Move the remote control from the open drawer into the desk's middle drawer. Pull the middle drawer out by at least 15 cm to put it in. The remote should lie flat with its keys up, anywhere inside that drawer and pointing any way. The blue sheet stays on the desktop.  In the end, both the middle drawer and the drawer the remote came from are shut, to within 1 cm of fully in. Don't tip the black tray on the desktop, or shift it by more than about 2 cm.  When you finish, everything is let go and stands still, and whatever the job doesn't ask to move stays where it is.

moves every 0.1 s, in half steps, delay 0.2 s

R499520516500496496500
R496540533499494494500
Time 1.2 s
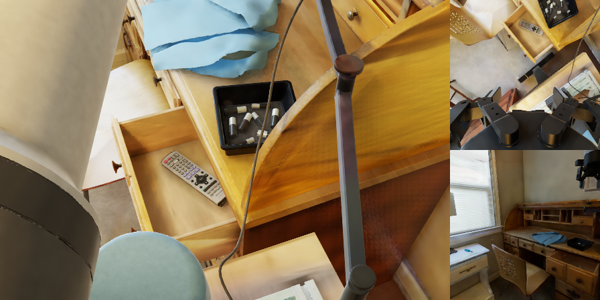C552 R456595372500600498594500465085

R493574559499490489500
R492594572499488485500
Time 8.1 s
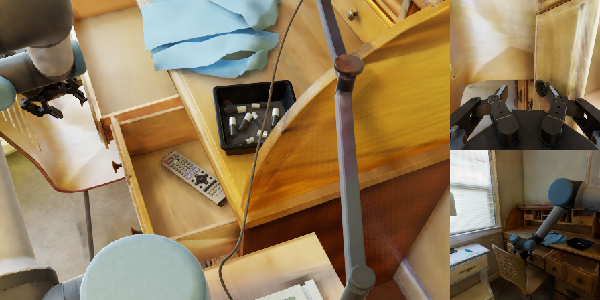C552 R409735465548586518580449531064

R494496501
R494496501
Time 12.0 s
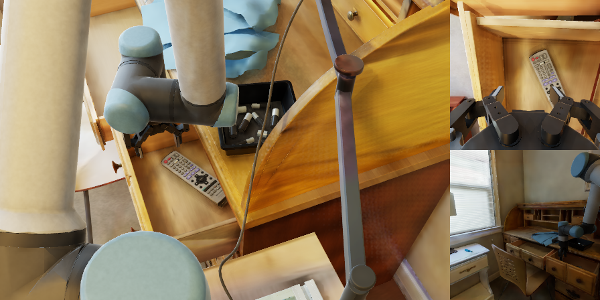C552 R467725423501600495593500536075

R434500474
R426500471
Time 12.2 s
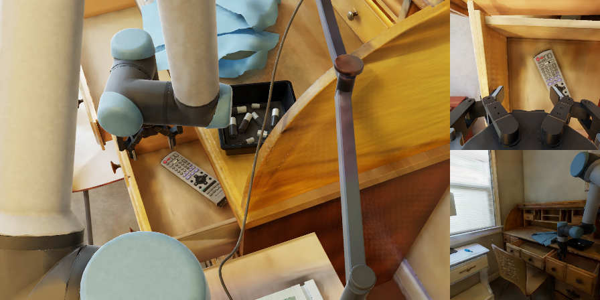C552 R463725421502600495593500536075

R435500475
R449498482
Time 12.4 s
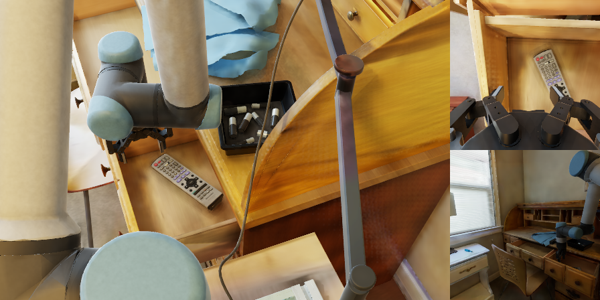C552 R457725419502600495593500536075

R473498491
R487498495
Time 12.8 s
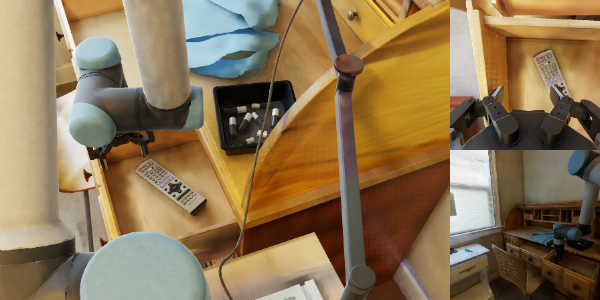C552 R450725416502600495593500536075

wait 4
R518500505500496500500
R537500509500490500500
R556508511500482500500
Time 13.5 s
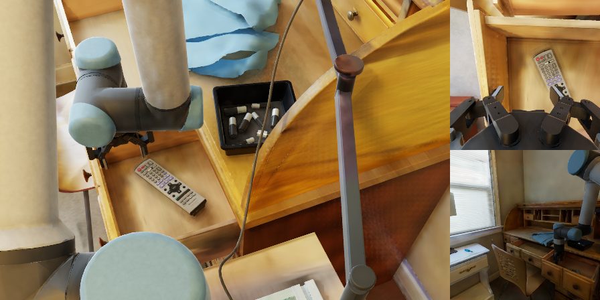C552 R450725416502600495593500536075

R561514511500478500500
R559534507499468498500
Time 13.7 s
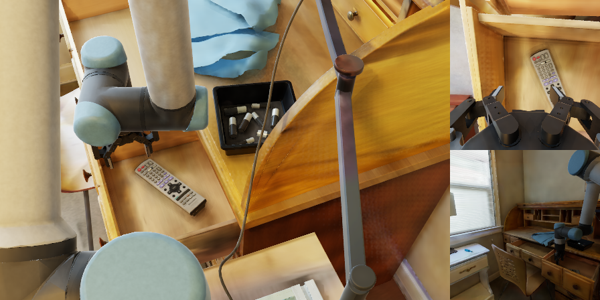C552 R453725417502600495592501540075

R555550503499462498500
R550564498499456498500
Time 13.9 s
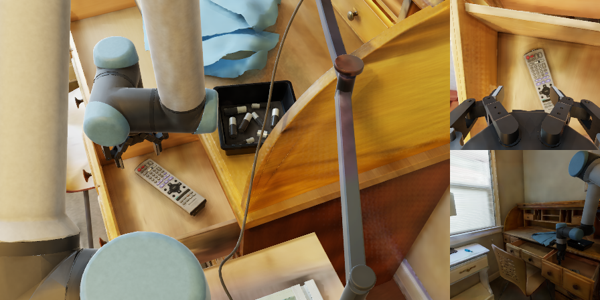C552 R458726418502600495588501547075

R550566498500456500500
R541554498500464500500
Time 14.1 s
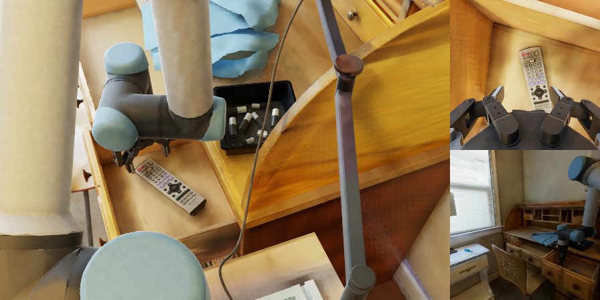C552 R463731418503600495582500558075

R533542500500474500500
R518522500499488498500
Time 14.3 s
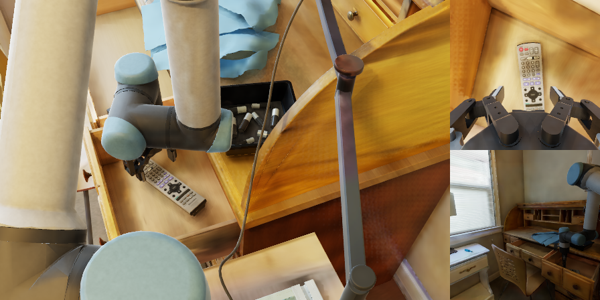C552 R467736418503600496573500568075

R511512499
R504504500
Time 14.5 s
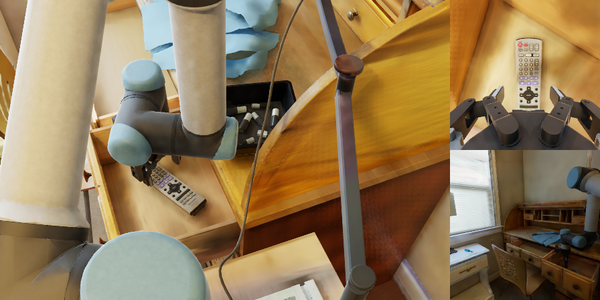C552 R469739418503600496568501574075

R504504500
R504504500
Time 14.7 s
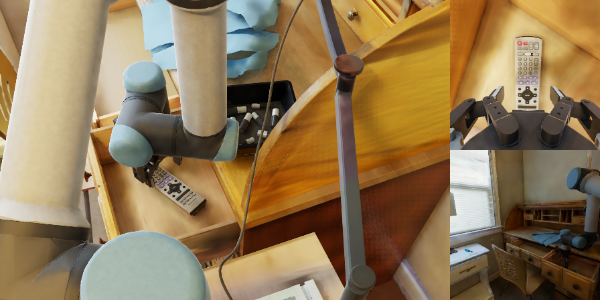C552 R470740418504600496567500574075

R504504498
R502504499
hold
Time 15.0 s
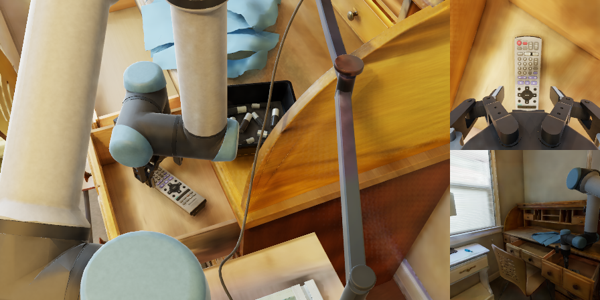C552 R470740418504600496567500574075

hold
hold
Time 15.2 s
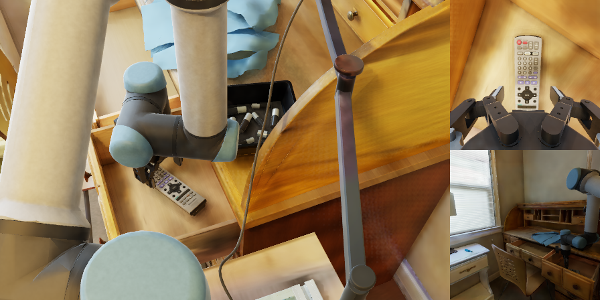C552 R470740417504600496567500574075

hold
R502518499
R502536499
R502546499
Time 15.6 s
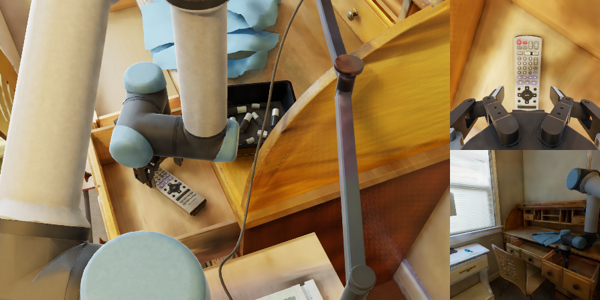C552 R470741418504600496567500574075

R501542502
R501538502
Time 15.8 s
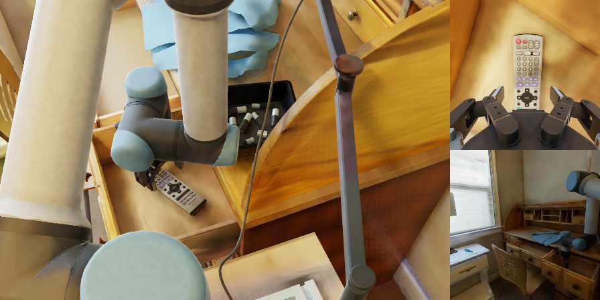C552 R470745417504600496567500574075

R500536500
R502522499
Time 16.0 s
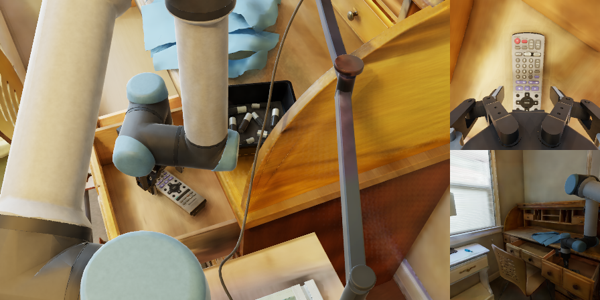C552 R470748418504600496567500574075

R502510499
hold
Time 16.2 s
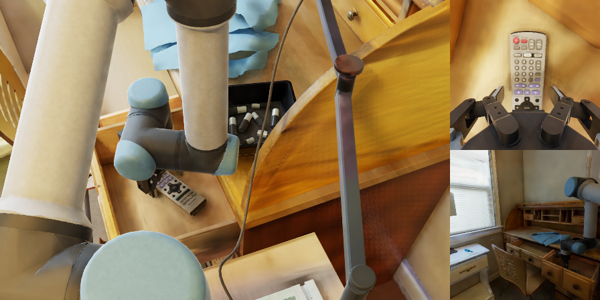C552 R470751417504600496567500574075

hold
hold
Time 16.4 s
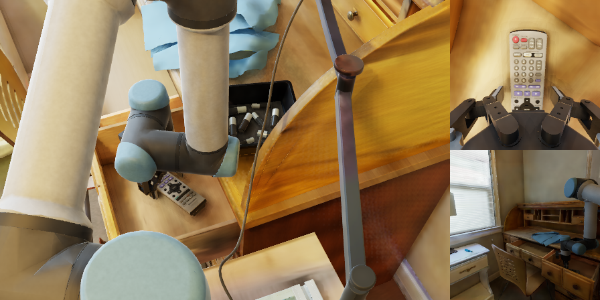C552 R470752417504600496567500574075

R500498500500500500460
R500498500500500500460
R500496500500500500460
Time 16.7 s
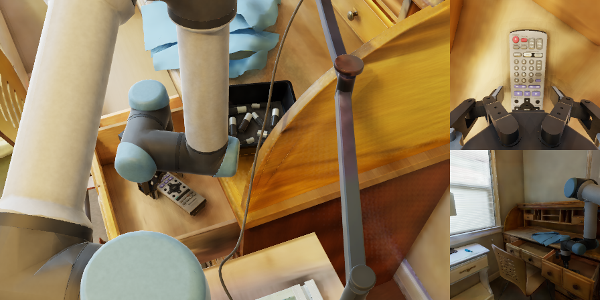C552 R470752417504600496567500574075

R500494500500500500460
R500490500500500500460
